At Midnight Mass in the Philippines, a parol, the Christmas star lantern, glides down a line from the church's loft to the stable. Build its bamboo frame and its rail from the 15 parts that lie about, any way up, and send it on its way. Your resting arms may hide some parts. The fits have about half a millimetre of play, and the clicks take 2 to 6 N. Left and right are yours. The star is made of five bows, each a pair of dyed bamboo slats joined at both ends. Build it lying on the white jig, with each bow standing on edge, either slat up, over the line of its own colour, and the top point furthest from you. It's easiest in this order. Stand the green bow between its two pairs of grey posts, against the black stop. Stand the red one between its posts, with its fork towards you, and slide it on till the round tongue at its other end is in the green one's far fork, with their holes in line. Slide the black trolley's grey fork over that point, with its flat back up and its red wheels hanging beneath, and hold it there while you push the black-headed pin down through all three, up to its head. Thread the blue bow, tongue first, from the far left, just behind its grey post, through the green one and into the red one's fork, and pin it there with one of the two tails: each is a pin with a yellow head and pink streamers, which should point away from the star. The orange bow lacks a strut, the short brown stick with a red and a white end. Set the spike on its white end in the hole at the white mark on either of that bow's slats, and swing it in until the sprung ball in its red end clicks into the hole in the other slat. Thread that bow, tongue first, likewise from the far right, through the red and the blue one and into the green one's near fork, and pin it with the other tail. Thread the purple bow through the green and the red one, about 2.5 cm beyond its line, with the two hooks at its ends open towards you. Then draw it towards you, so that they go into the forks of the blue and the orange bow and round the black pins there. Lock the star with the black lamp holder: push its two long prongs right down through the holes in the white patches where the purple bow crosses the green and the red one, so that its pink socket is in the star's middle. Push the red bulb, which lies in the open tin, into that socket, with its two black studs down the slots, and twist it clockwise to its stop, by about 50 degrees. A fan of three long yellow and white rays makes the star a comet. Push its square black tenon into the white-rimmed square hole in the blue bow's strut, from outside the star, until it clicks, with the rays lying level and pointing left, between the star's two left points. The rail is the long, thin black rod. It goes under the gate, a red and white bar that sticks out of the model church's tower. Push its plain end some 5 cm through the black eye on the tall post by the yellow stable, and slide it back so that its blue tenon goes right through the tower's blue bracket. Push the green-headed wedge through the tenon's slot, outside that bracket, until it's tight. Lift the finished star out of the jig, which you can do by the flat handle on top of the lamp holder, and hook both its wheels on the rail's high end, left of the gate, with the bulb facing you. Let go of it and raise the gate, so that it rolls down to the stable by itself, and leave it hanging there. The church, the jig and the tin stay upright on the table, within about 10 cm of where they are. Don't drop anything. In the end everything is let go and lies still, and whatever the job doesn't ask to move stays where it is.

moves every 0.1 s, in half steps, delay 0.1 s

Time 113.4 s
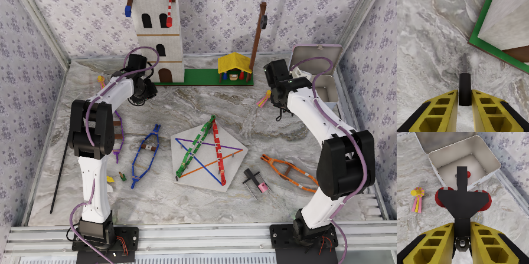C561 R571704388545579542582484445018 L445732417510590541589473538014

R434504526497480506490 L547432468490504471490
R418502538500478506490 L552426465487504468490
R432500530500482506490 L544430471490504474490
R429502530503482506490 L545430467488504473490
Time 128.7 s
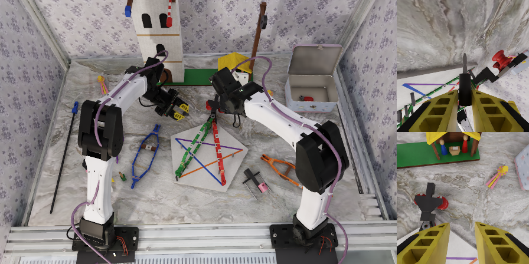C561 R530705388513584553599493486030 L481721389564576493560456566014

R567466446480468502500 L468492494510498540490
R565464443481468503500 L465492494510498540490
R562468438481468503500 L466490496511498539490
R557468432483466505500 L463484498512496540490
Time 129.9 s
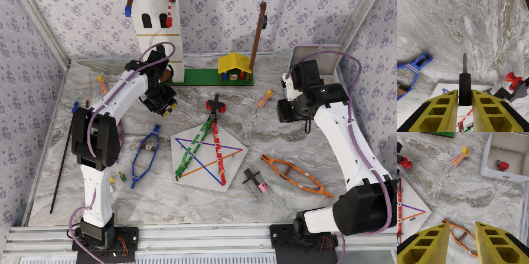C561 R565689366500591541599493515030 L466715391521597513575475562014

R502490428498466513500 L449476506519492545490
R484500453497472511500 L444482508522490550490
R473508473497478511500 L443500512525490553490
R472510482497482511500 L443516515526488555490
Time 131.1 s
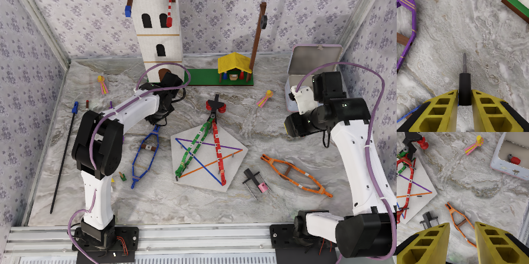C561 R566687356488591539595500530030 L451726392469587538576499565014

L482514519524492524490
L484514515522492524490
L485512514520494522490
R501498504 L484514512519494521490
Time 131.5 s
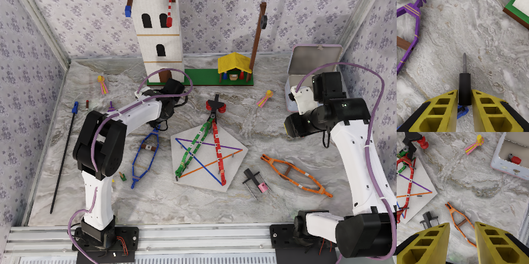C561 R566687356488591539595500530030 L450728392462582544575500566014

R501498504 L483516508519494521490
R501498504 L484514509518494519490
R501498504 L490508509515494516490
R501498504 L492502512514494515490
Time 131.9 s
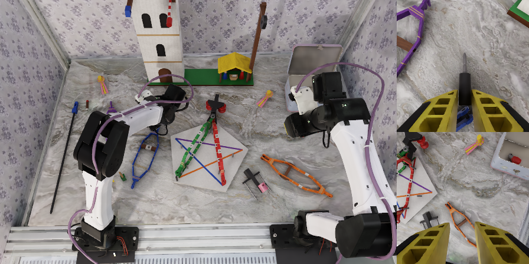C561 R566687356488591539595500530030 L448731392458578546575500567014

R501498504 L494500511511496512490
R501498504 L494504508508496512490
R503498503 L494504505507496513490
R503498503 L494506505505496512490
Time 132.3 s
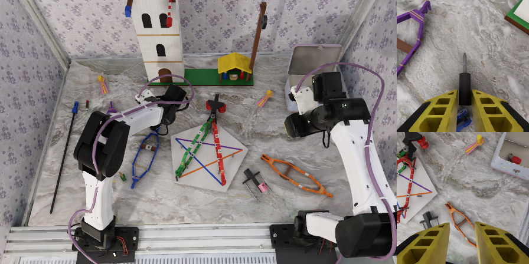C561 R566687356488591539595500530030 L448730393457576548574499567014

R501498504 L496508504504496510490
L496510504502498509490
L494508503
hold
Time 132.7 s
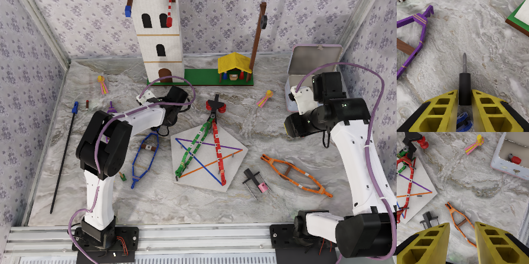C561 R566687356488591539595500530030 L447731393453574549573501568014

hold
hold
hold
hold
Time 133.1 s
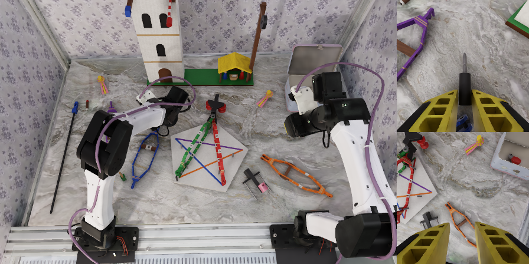C561 R566687356488591539595500530030 L447731394453573550573501568014

L501512499
L501520499
L501524499497502497490
L502522496
L502520496
L502520496
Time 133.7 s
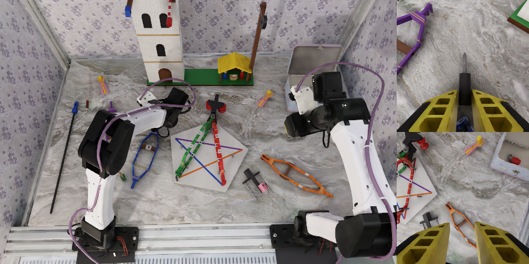C561 R566687356488591539595500530030 L447733394453573550573501568014

L502526496
L502528496494504497490
L502522496494504497490
L503514497
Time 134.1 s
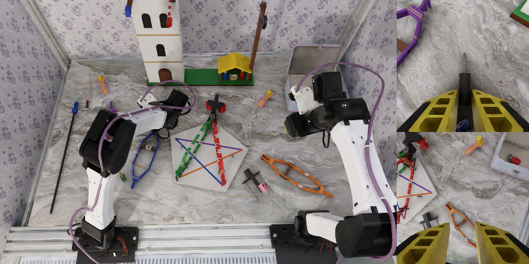C561 R566687356488591539595500530030 L447736394453573550573501568014

L503510497
L503510497494502497490
L502510496494502497490
L502510496494502497490
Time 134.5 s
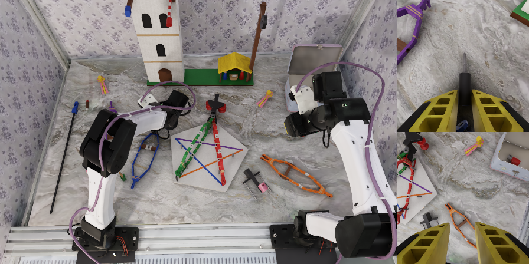C561 R566687357488591540595500530030 L447736394453573550573501568014

L503508497
L500506497
L500504497
hold
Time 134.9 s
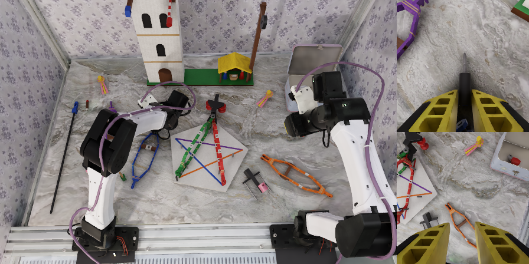C561 R566687357488591539595500530030 L448737393455574549574500568014

hold
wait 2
L499500499500500500515
L499500499500500500515
L499500499500500500513
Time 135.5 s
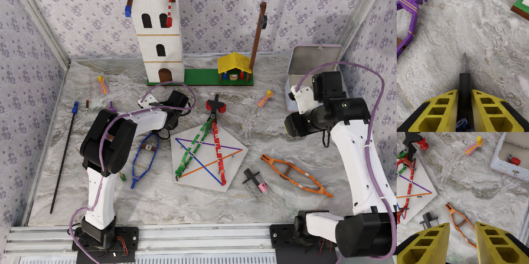C561 R566687357488591539595500530030 L448737393455574549574500567027

hold
hold
hold
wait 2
L510482491
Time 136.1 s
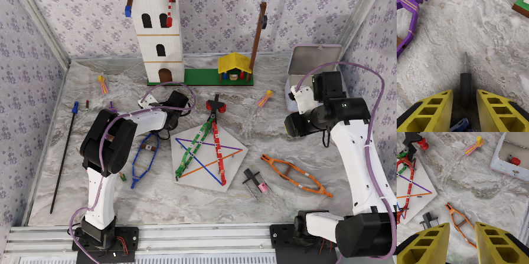C561 R566687357488591539595500530030 L448737393455575549574501567028

L521464478
L528448469
L536432462
L528434474506498497500
L515442489509496498500
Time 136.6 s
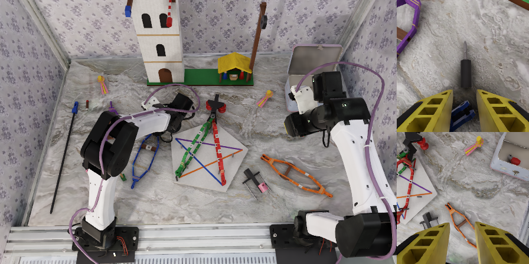C561 R566687357488591539595500530030 L452734388455576548576504565028

L503454500509494498500
L501458504509494498500
L504458507509494498500
L505458509510494496500
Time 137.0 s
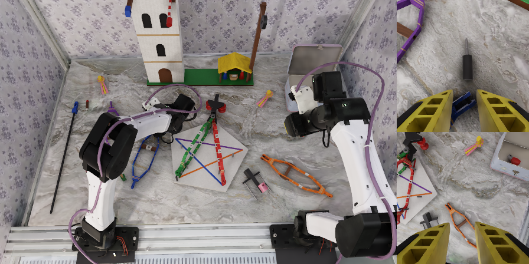C561 R566687357488591539596500530030 L452734387455576547575504566028

L505462509511496498500
L503472506510498499500
L501486501
hold
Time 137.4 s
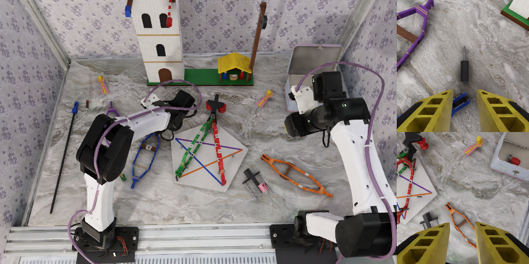C561 R566687357488591539596500530030 L453728388456574550574499567028

hold
hold
hold
hold
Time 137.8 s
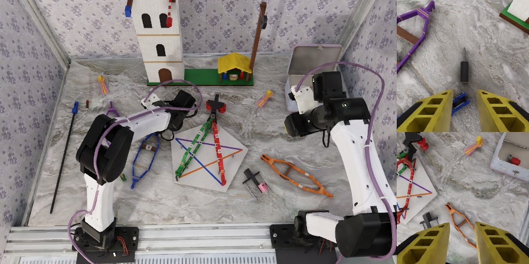C561 R566687357488591539596500530030 L453728388455574550574500567028

L497494511484496501500
L495482521472494502500
L498494518463494507500
L492532491451498512500
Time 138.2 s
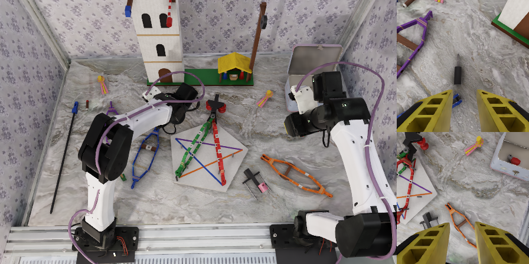C561 R566687357488591539596500530030 L456720394455574550574499568028

L482562462445500518500
L481564458453500514500
L484546468467500509500
L490534477477500502500
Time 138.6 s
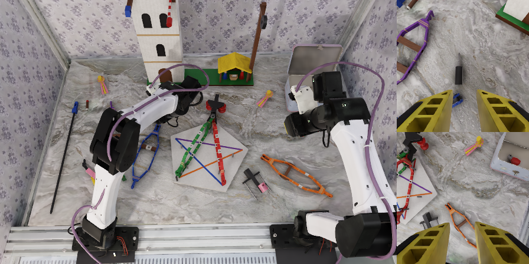C561 R566687357488591539596500530030 L455724392449578537573516567028

L492532486482500501500
L495534488483500499500
L496532490486500499500
L495530491487500498500
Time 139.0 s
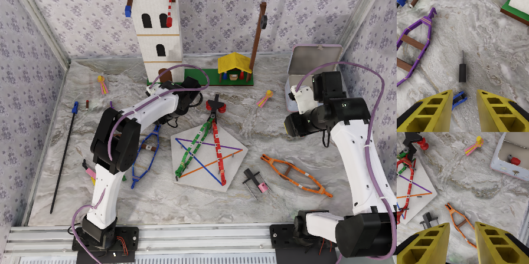C561 R566687357488591539596500530030 L455725391449579534573518566028

L493522493492498500500
L494512497
L497506497
hold
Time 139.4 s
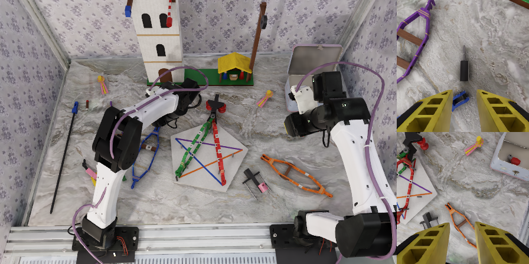C561 R566687357488591539596500530030 L454728390449581530572521566028

hold
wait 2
L491512511504504502500
L485522519506504503500
L482526522507504502500
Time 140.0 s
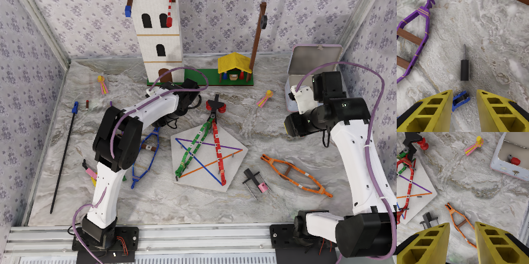C561 R566687357488591539596500530030 L453729390449581530573522565028

L482530522507504502500
L484532521507504502500
L487530518507504502500
L491524517507502502500
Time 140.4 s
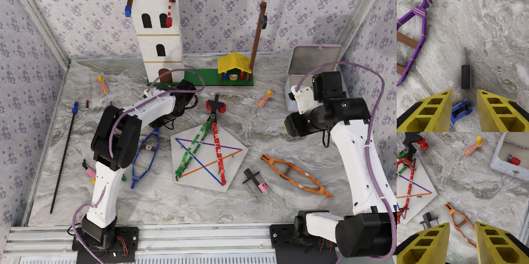C561 R566687357488591539596500530030 L450732391449581531573522564028

L489522515507500502500
L488522514507500502500
L485524511
L484524509504500502500
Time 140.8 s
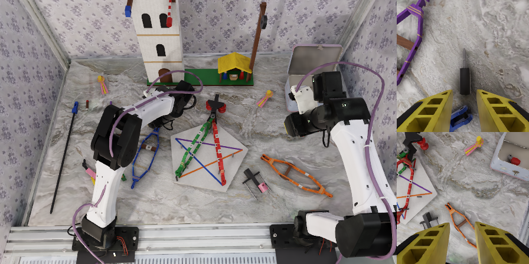C561 R566687357488591539596500530030 L449734392449580531573521564028

L487520509
L493514510
L495514507
L497512508
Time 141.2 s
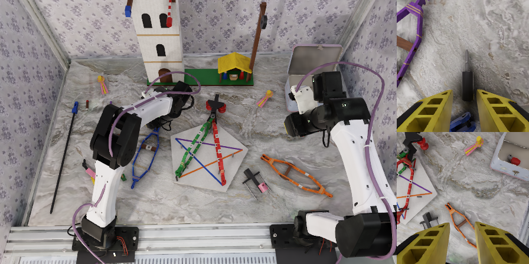C561 R566687357488591539596500530030 L448735392449580531573522565028

L497512506
L497512506
L497510506
L497504506
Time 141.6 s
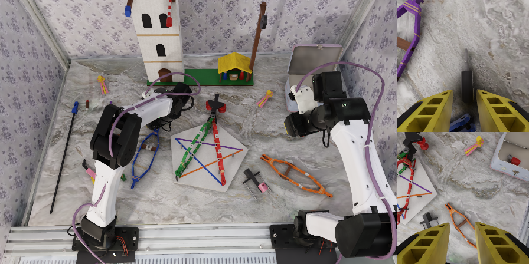C561 R566687357488591539596500530030 L448736392449580531574521564028

L497500506
L496500501
hold
hold
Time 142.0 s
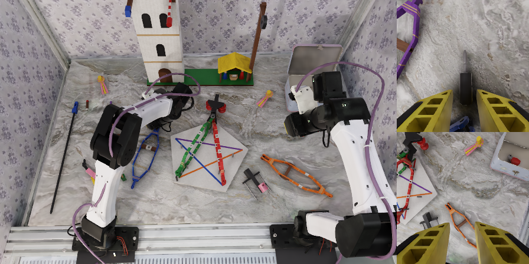C561 R566687357488591539596500530030 L448736393449580533574521565028

hold
hold
hold
L500500500499500501472
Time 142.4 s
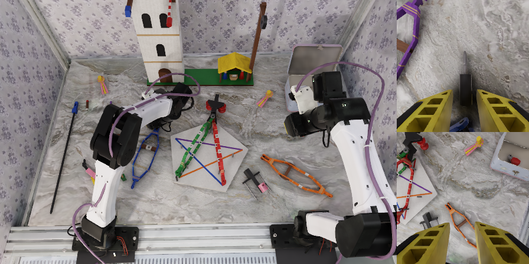C561 R566687357488591539596500530030 L448736393449579533573520565028

L500500500499500501472
L500500500499500501486
L501500499499500501486
L501500499500500500486
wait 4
L501464499
L501430499
L501432499
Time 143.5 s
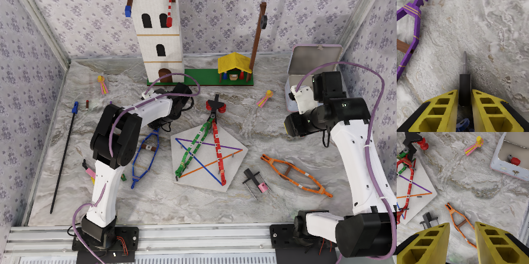C561 R566687357488591539596500530030 L447736393448579532573522565015

L503438500
L500452497
L501456499
L503456503506500497490
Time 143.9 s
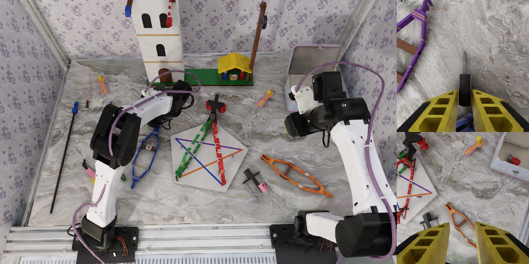C561 R566687357488591539596500530030 L447734392447579530573524564015

L504456504507500496490
L505458506507500496490
L505464506507500496490
L504480504
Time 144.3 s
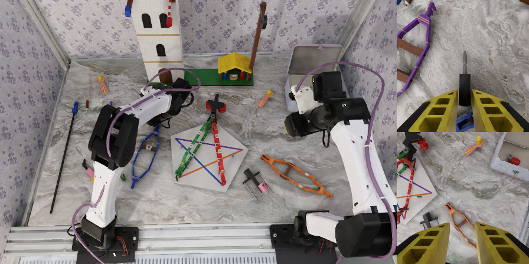C561 R566687357488591539596500530030 L447728393448579532573521565015

hold
L499506499
L499508499
L500508500
L500506500
L500508500
L500506500
L500506500
L500506500
L500506500
R473510509501492501470 L510506499499496490490
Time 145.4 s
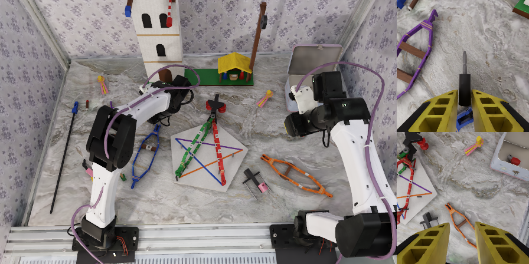C561 R566687357488591539596500530030 L447727393449579533573521565015

R447522519504484502470 L521504499499494482490
R425532528507478502489 L531502498498490472490
R441532524507484502500 L530500500498490474490
R443538520506486503500 L533500497498488472490
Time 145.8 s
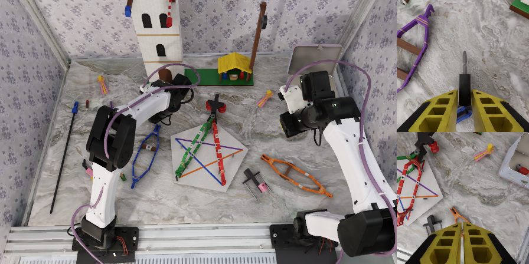C561 R556689359483590540592499540000 L450727394454583532573515566015

R436536519507484505500 L533500494496488469490
R419542518508480503500 L536500492496486466490
R437536514506484503500 L531500493496488472490
R437534512506486503500 L531496493496486469490
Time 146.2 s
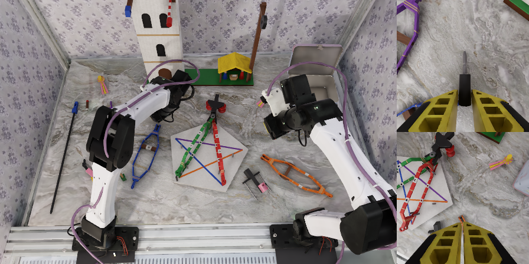C561 R545694361477589540587499550000 L455727393463588530572507569015

R435534509508486503500 L534492493494486467490
R421540502508482503500 L540488493494484464490
R435536500506486503500 L533488494496486469490
R439534499505488506500 L536488492496486469490
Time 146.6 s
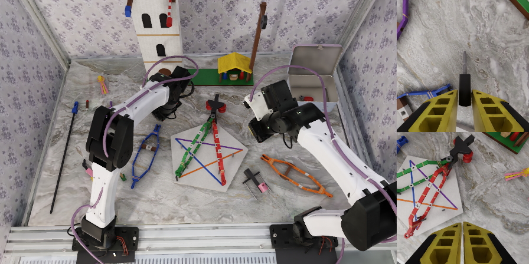C561 R534698361472587540581499559000 L459725393473593527569499573015

R435534494508486506500 L537486490494486467490
R421540485507482505500 L543480490493484463490
R435534489504486504500 L536478494496488469490
R440534488505488506500 L537476493494486467490
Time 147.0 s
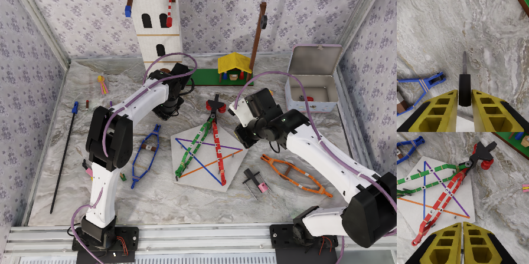C561 R523702358466586539575499566000 L464724392483596524564492576015

R438536483507488507500 L540474490492486464490
R427544474505484506500 L547466489492484461490
R439556478505486506500 L556458487489482453490
R461566490504492504500 L564452481485480448490
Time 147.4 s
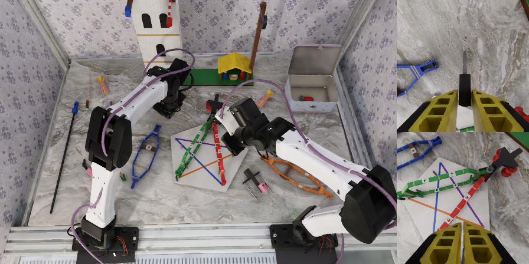C561 R513707354460584537568500573000 L469721392496598520559486580015

R484564501 L570444479484480444490
R491554505 L573438479480480443490
R491536505506502503500 L575440478477482442490
R493528504506502503500 L575442478476482441490
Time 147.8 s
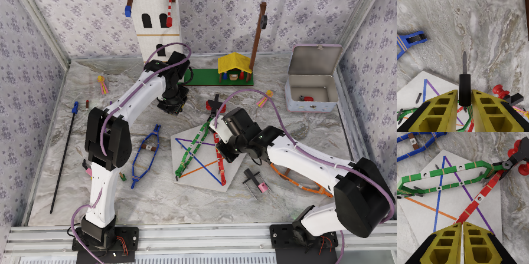C561 R511715354460584537568500573000 L478714391516598515547479585015

R494520503 L577458478471484442490
R497518500 L577468478466484442490
R500516497 L581474485466486442490
R502518496 L583486489463488442490
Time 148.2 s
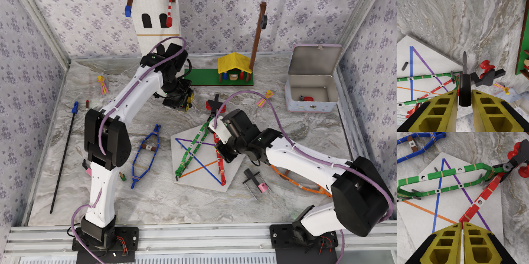C561 R510715355459582539568500573000 L487706389539592508536477590015

R503518494 L580494489460490445490
R503518494 L579490495459492443490
R503514494 L577480498460494442490
R499508499 L574472497460494442490
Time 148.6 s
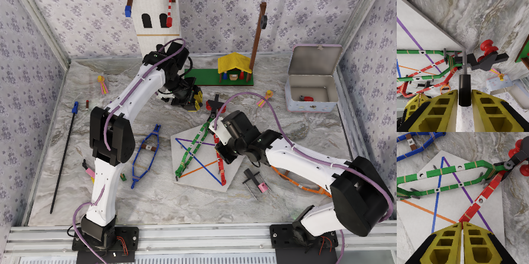C561 R511717354459583539568499573000 L497706389557582496527485595015

L554476494469496455490
L551478496469498455490
R503504497 L550478498469498455490
R503504497 L545484502472500458490
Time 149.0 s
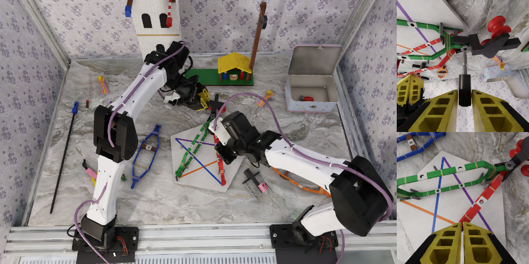C561 R510717355459582540568499573000 L502704387570570487523494597015

R503504497 L534496504479500468490
R503504497 L528498507487500474490
R503504497 L521502508492500477490
R503504497 L519506509495500480490
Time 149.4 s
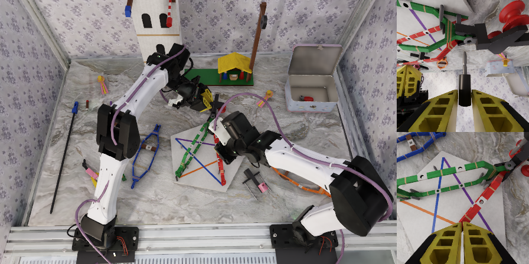C561 R510717355459582540568499573000 L505704387575564483522499597015

R503504497 L515516505494500481490
R503504497 L514516503492500483490
R503502497 L514510503494502484490
R503504497 L514498503496502484490
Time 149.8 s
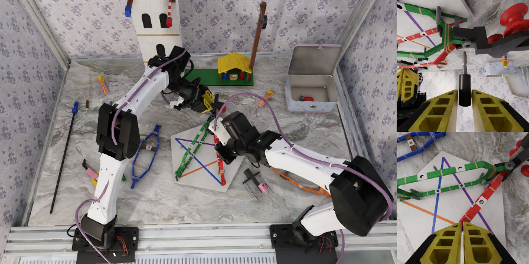C561 R510717355459582540568499573000 L505707387576563483522500598015

R503504497 L513496505496502484490
R503504497 L513498505496502484490
R503502497 L513498505496502484490
R503502497 L513498505496502484490
R503504497 L511500500495502486490
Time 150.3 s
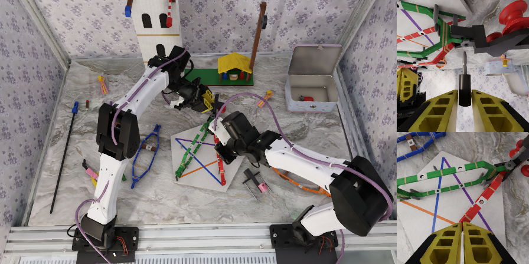C561 R510717355459582540568499573000 L506706388577561483522499598015

R503502497 L507504499493502490490
R503502497 L504506496493500495490
R503502497 L503506497
R503502497
